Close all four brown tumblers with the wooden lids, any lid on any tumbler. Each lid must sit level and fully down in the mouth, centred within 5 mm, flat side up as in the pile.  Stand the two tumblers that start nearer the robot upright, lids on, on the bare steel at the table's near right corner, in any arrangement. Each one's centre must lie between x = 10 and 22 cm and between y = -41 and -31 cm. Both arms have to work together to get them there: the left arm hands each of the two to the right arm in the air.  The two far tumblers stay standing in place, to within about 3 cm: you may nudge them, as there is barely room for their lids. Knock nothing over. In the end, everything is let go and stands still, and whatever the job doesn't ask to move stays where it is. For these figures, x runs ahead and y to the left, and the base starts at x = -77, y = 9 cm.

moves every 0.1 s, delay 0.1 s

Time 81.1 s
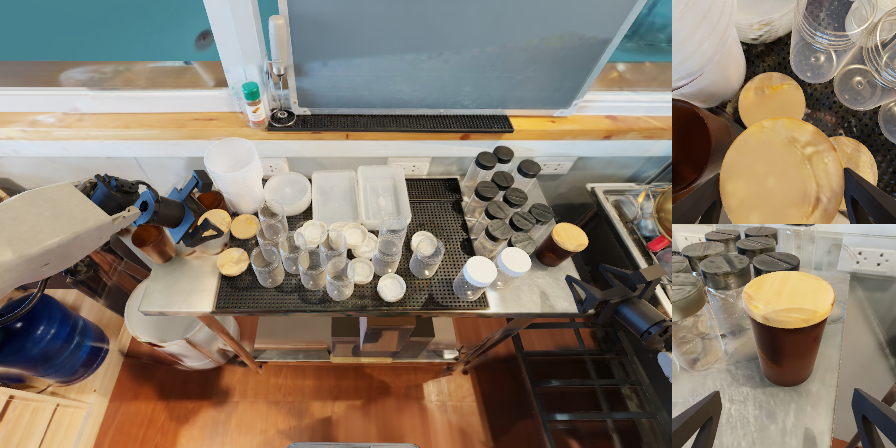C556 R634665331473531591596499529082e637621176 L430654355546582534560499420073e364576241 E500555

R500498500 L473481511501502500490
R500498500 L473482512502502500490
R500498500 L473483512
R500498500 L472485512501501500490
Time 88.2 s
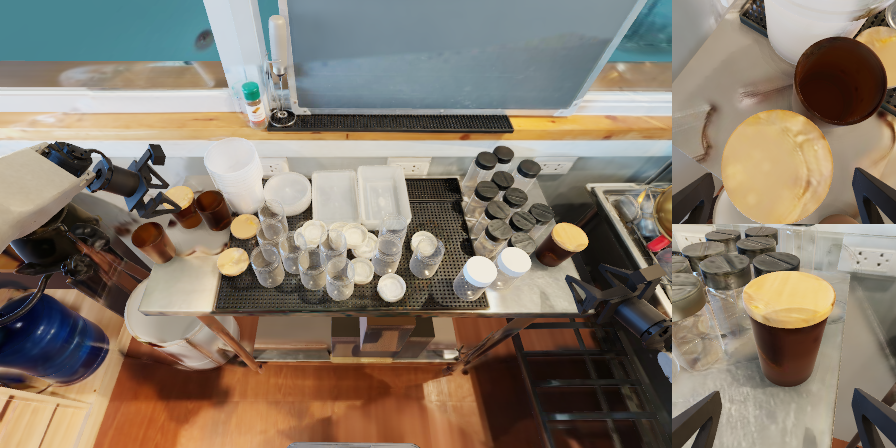C556 R634665331473531591596499529083e637621176 L402655374548582531555499417086e369581252 E500555

R500498500 L514484488502490498500
R500498500 L521494482502490497500
R500498500 L522501480502489497500
L522506479502489497500
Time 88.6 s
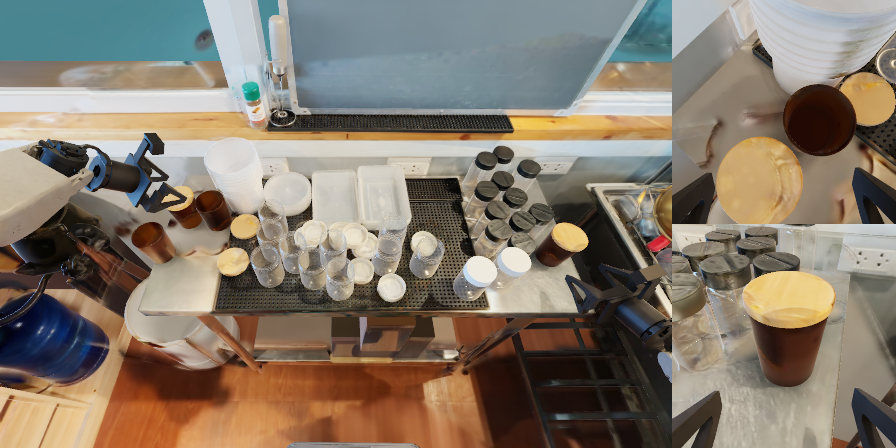C556 R634665331473531591596499529083e637621176 L409647372547577543567501426086e365577245 E500555

L523506480502490497500
R500498500 L524505482503490497500
L524505483503489497500
R500498500 L524507482503489497500
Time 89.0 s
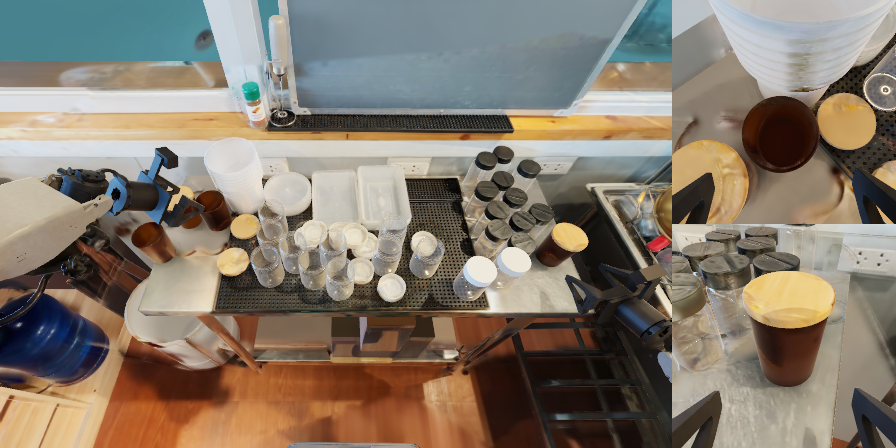C556 R634665331473531591596499529083e637621176 L418649366542573553578501438086e363577238 E500555

R500498500 L524508482502490497500
L525507484503490497500
R500498500 L525505485504490498500e501508490
R500498500 L525508485504490498500e502511491
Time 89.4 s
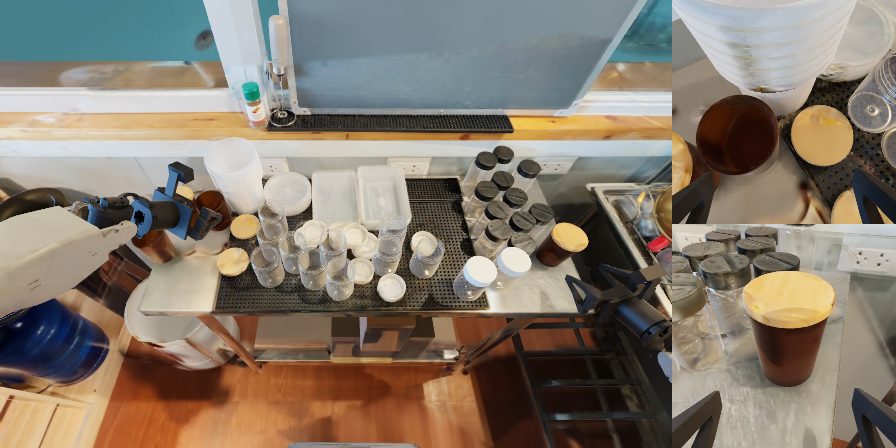C556 R634665331473531591596499529083e637621176 L427651361535569563587500451086e362578234 E500555

L524513484503490498500
R500498500 L521514485500495497500
L518513490500497498500
R501498500 L510510498502496500500
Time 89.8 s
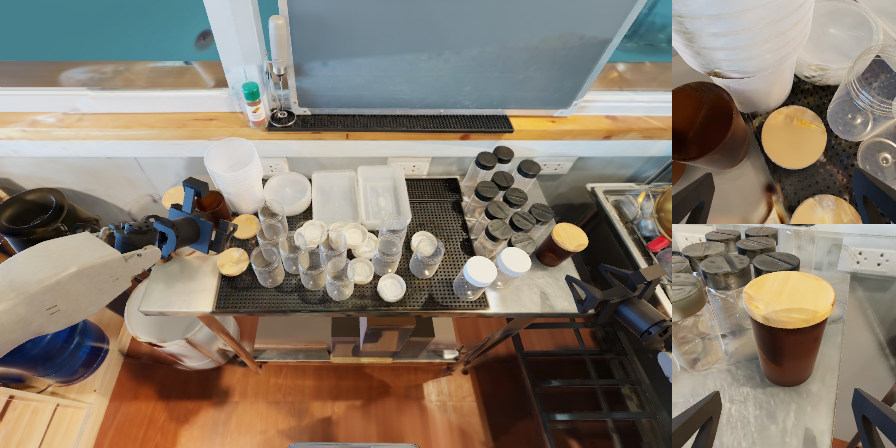C556 R634665331473531591596499529083e637621176 L434655355530566569592500460086e363582232 E500555

L509509499502496500500
L510509497
L506509498
L503507501
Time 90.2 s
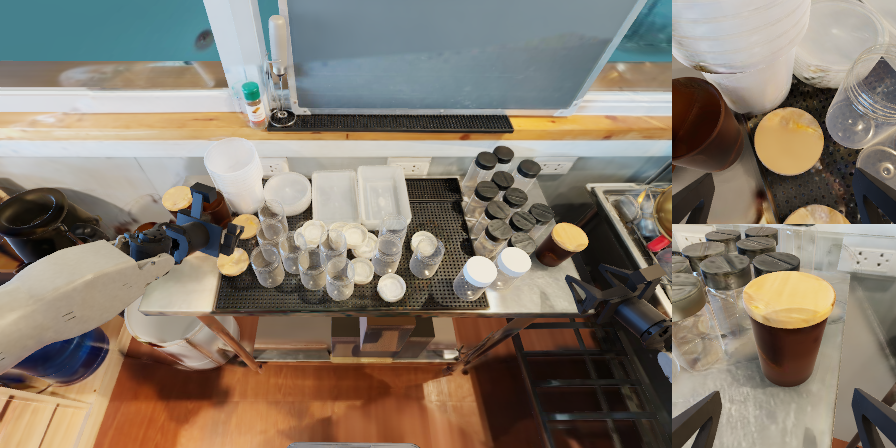C556 R634665331473531591596499529083e637621176 L437658356527564572593501464086e364585233 E500555

R500498500 L502507502
L501508502
L502508501
L502506500
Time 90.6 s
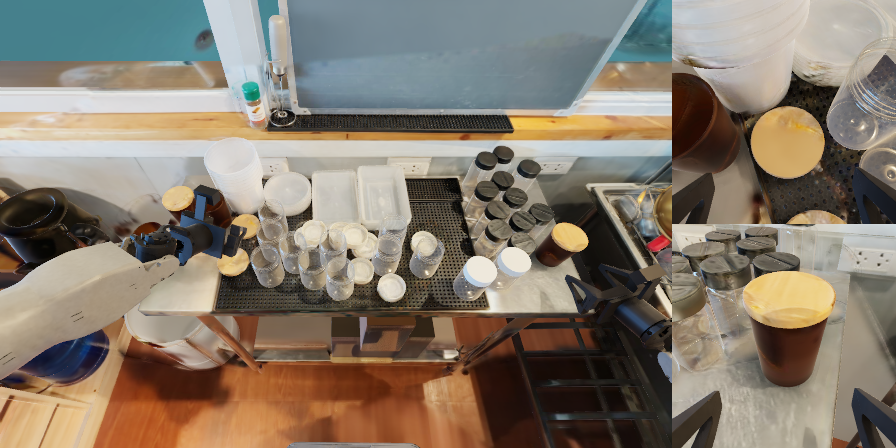C556 R634665331473531591596499529083e637621176 L437660357527564572594501465086e365587234 E500555

R500498500 L502503500
R500498500
hold
R500498500
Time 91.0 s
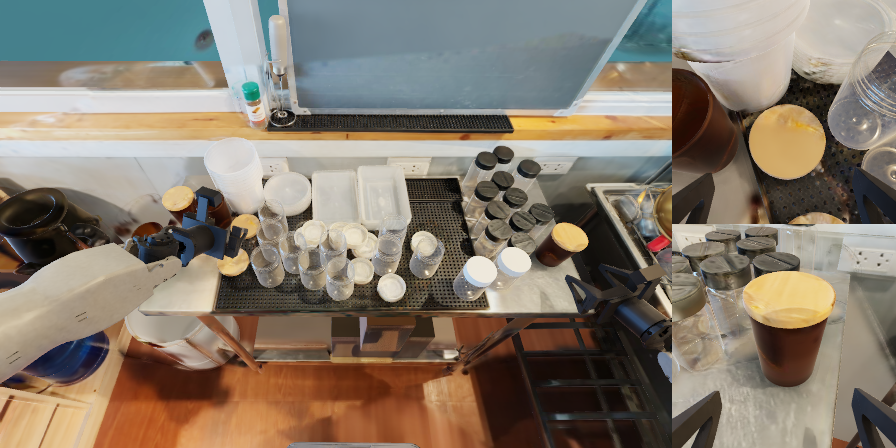C556 R634665331473531591596499529083e637621176 L438662357527564572594501465086e366589234 E500555

R500498500
R500498500
R500498500
hold
R500498500
R500498500
R500498500 L500498500
L500498500
R500498500 L500498500
R500498500 L502504503501499499494
R500498500 L504510507501499499494
L507517509
R500498500 L508517510
R500498500 L506509507
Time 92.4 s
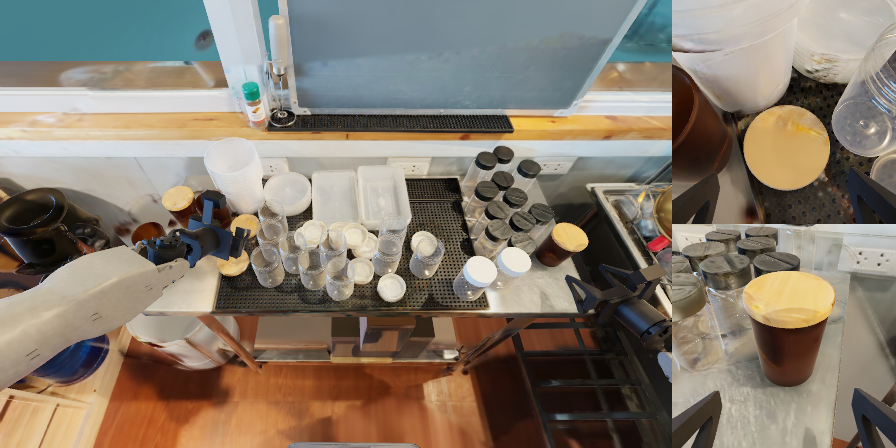C556 R634665331473531591596499529083e637621176 L439667360527564572594500465080e368592236 E500555

R500498500 L504506507
R500498500 L502506507
R500498500 L501507507
L503505505
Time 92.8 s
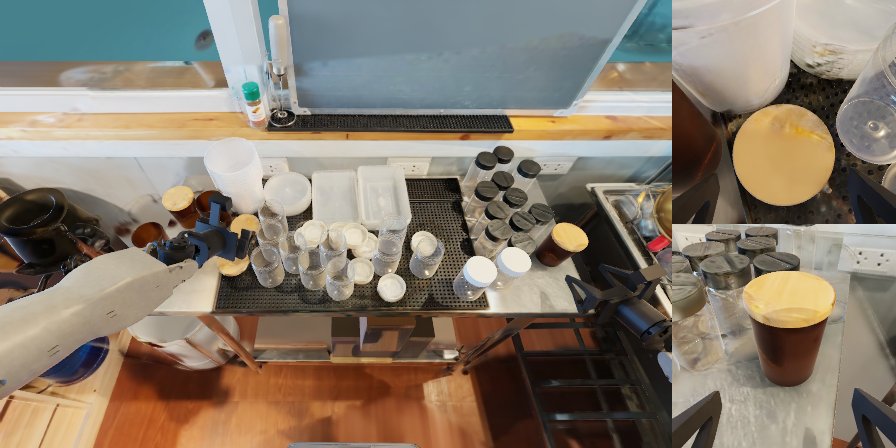C556 R634665331473531591596499529083e637621176 L440673362526564572594500466080e371596238 E500555

L503501505
L501500505
L501501505
R500498500 L502502506
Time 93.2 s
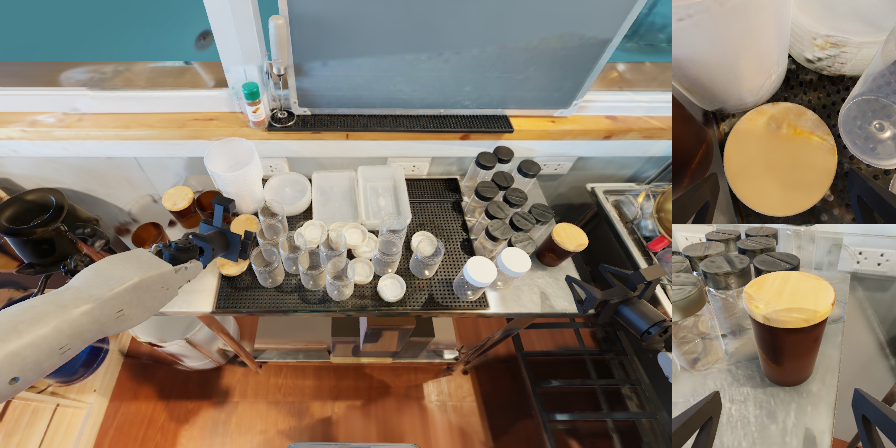C556 R634665331473531591596499529083e637621176 L441675363527564572594500465080e372598239 E500555

L502502505
R500498500 L501498504
L500496503
L499495503
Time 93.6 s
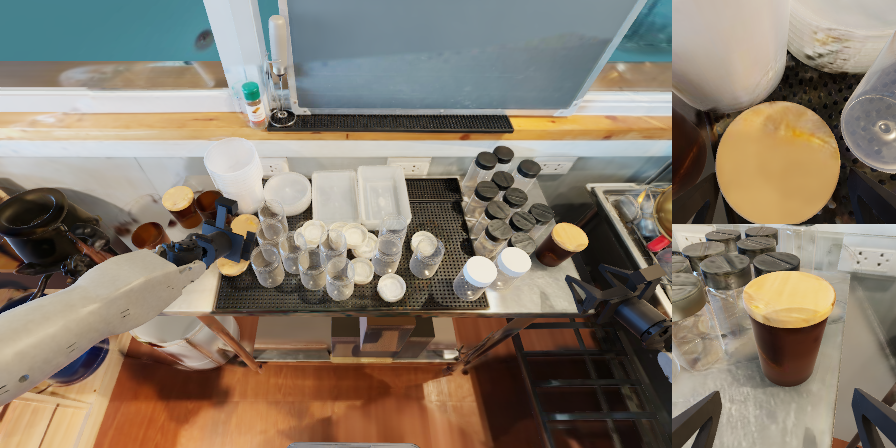C556 R634665331473531591596499529083e637621176 L441677363527564572594500465080e373599239 E500555

R500498500 L499495503
R500498500 L500495503
R500498500 L500495503
L500495502
L500497501
L500497500
L500498500
L500498500
R500498500 L500498500
R500498500 L500498500
L500498500
L500498500
R500498500 L500498500
R500498500 L500498500
R500498500 L500498500500499500460
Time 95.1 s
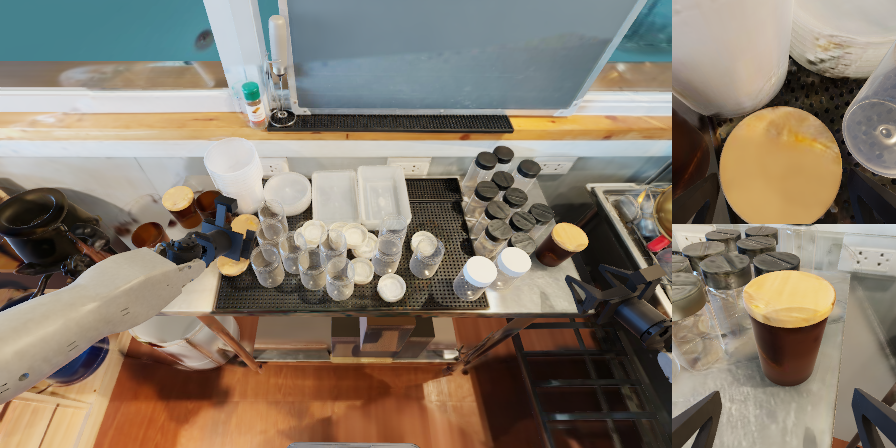C556 R634666330473531591596499529083e637621176 L441676364527564572594500465080e373599240 E500555

R500498500 L500498500500499500460
R500498501 L500499500500500500460
R500498500 L500499499500500500460
R500498501 L500498499500500500460
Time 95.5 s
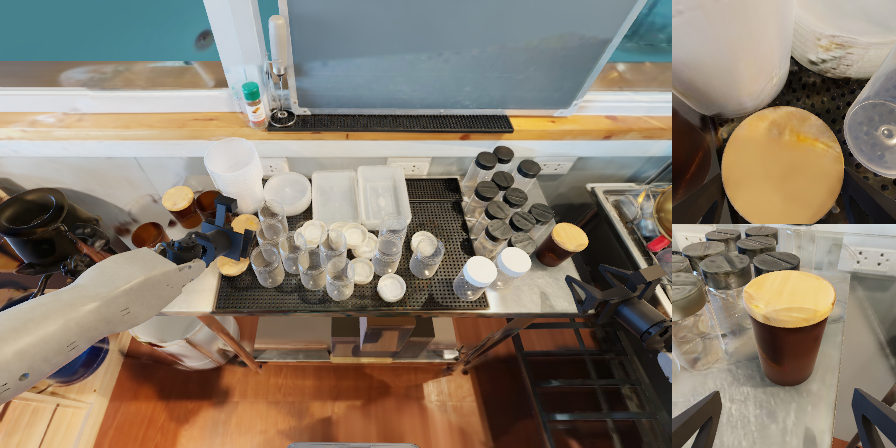C556 R634666330473531591596499529083e637621176 L441676364526564573594500466071e373599240 E500555

R500498500 L500491500
R500498500 L499484501
R500498500 L495477494500497500490
R500498500 L490471489501494500490
R500498500 L485467481501493500490
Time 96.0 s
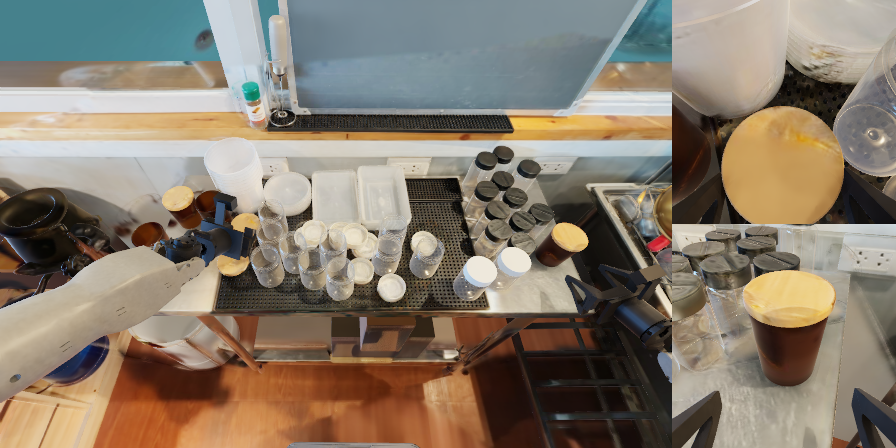C556 R634666330473531591596499529083e637621176 L441671363525564573595499468071e371597238 E500555

R500498500 L483469475500492501490
R500498500 L480473476499491501490
R500498500 L479475482499491500490
R500498500 L477477489500491500490
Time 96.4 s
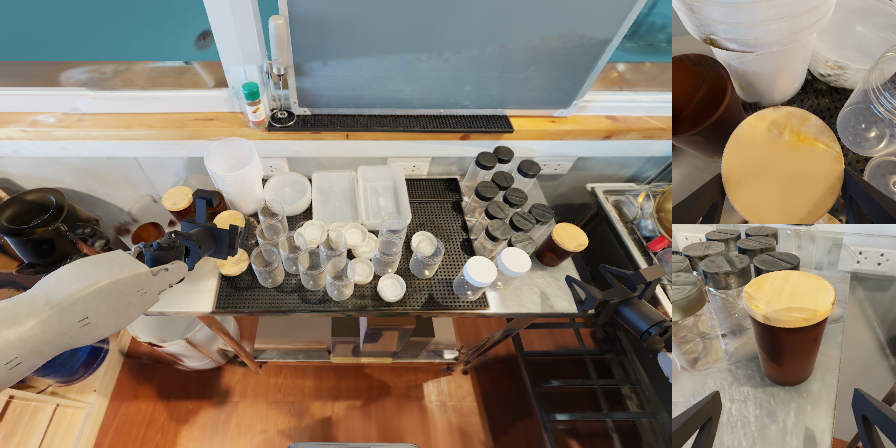C556 R634666330473531591596499529083e637621176 L435660355516564575598499480071e366588232 E500555

R500498500 L475479492501491501490
R500498500 L474482494500491501490
R500498500 L473483495500491500490
R500498500 L472483497500491500490
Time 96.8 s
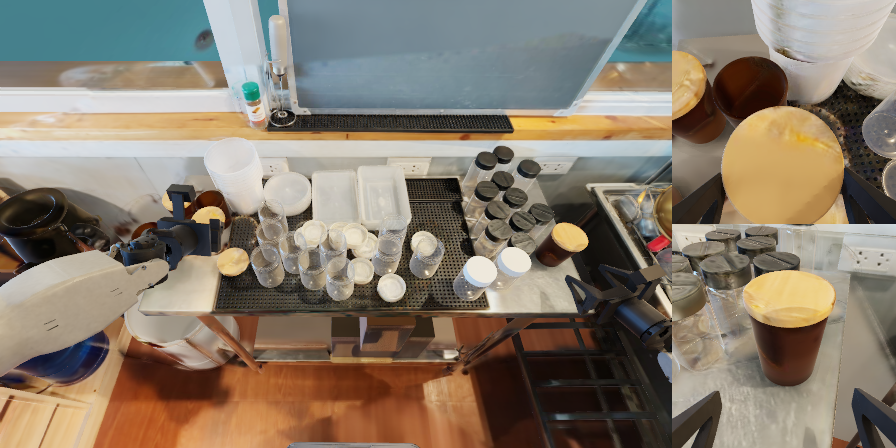C556 R634666330473531591596499529083e637621176 L425652353505564577600499494071e362581228 E500555

R500498500 L471483497500490501490
R500498500 L470486496500490501490
R500498500 L473489496500491501490
L481493497500494501490e497493493
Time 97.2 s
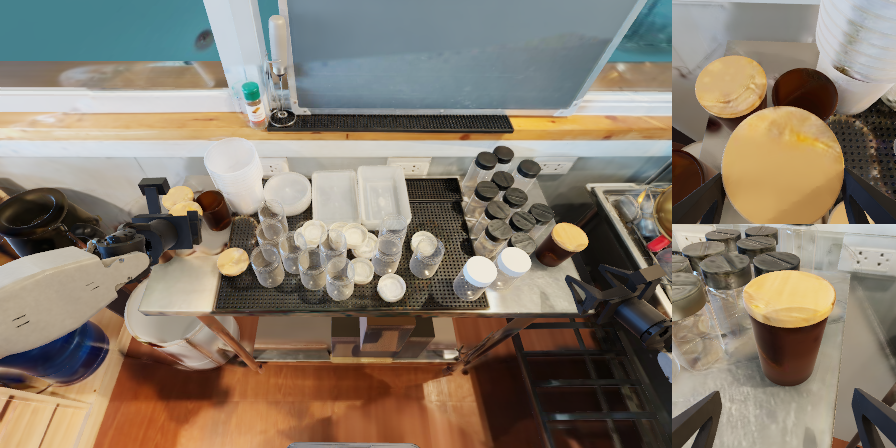C556 R634666330473531591596499529083e637621176 L414647352495564577600499507071e360576226 E500555

R500498500 L485499497500496500490
L487507494500496500490
L487510492499496501490
L489505495
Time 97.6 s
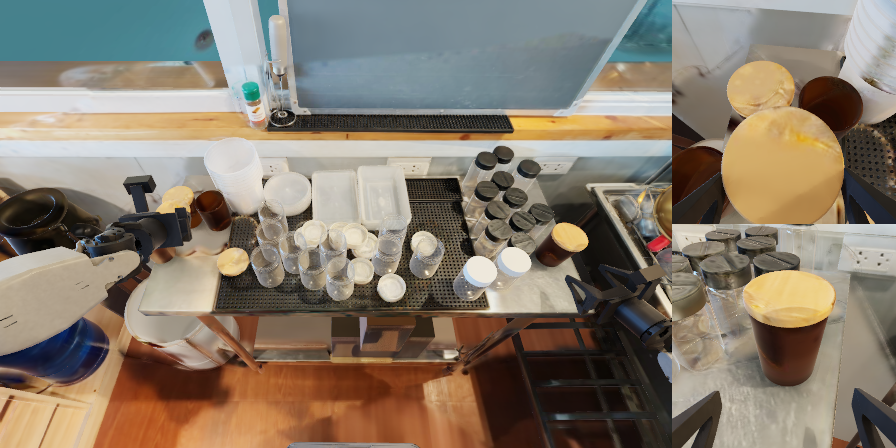C556 R634666330473531591596499529083e637621176 L411647351492563577599499512071e359575225 E500555

R500498500 L491503498
R500498500 L493503500
R500498500 L495506499
R500498500 L496506499
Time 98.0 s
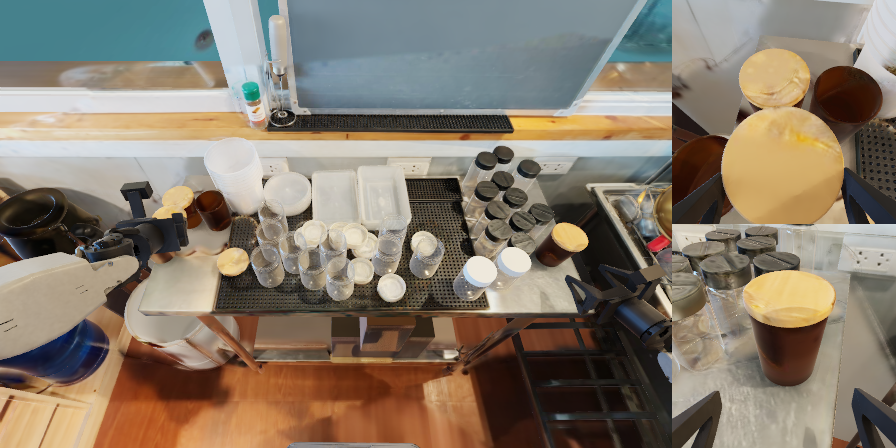C556 R634666330473531591596499529083e637621176 L408649351489563577599500514071e359575224 E500555

R500498501 L496506499
L498505499
R500498500 L499502499
hold
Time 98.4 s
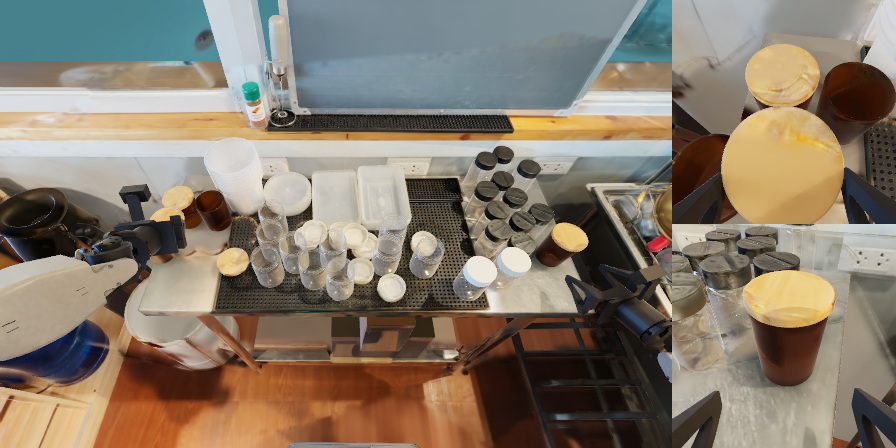C556 R634666330473531591596499529083e637621176 L407651350489563577599500514071e359575224 E500555

hold
R500498500
R500498500
R500498500
R500498500
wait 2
R500498500
R500498500
R500498500
R500498500
R500498500 L492500498
R500498500 L485501496
R500498500 L478502494
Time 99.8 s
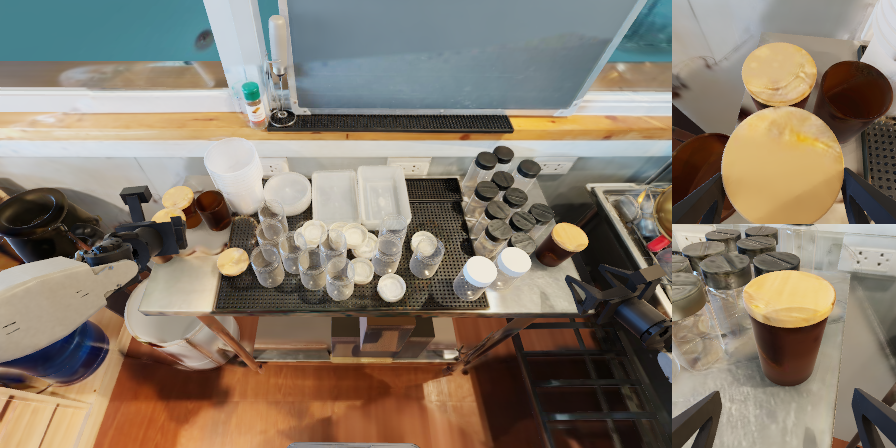C556 R634666330473531591596499529083e637621176 L406652350491563577599499513071e359574223 E500555

R500498500 L474501494
L476501495
R500498500 L479502495
L482503495
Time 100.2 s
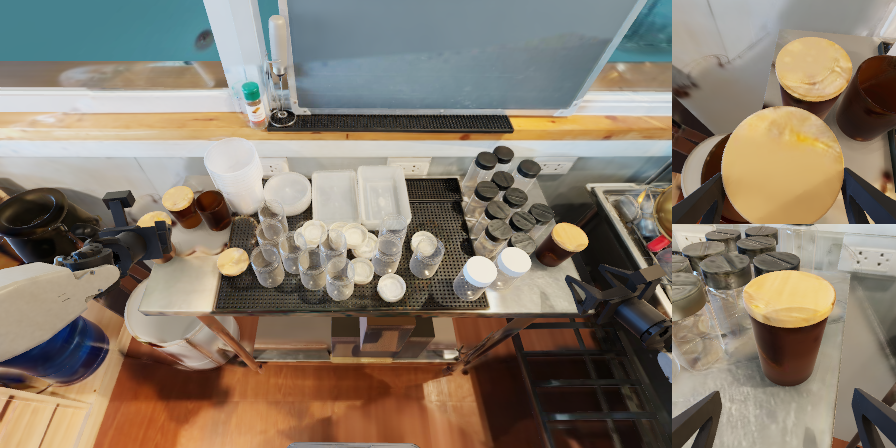C556 R634666330473531591596499529083e637621176 L398653349490563577599500513071e358571221 E500555

R500498500 L485504495
R500498500 L490502497
R500498500 L495504498
L499505500
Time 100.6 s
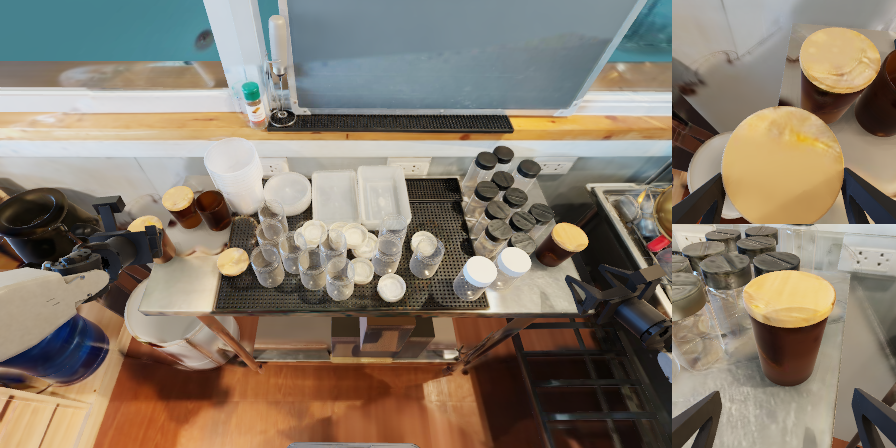C556 R634666330473531591596499529083e637621176 L393655347490563577599500514071e357569220 E500555

R500498500 L500504500
L500505500
L501505500
R500498500 L501504500
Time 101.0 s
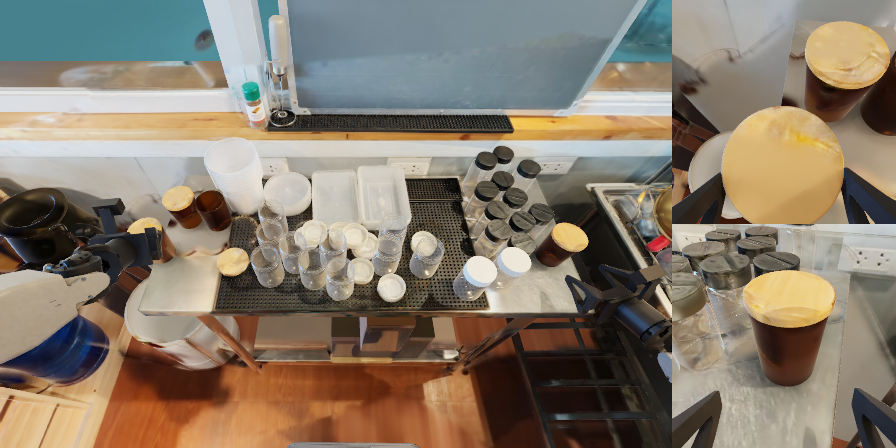C556 R634666330473531591596499529083e637621176 L392657347489563577599500514071e357570220 E500555

R500498501 L502505500
R500498500 L502505501
L501504501
L501502500
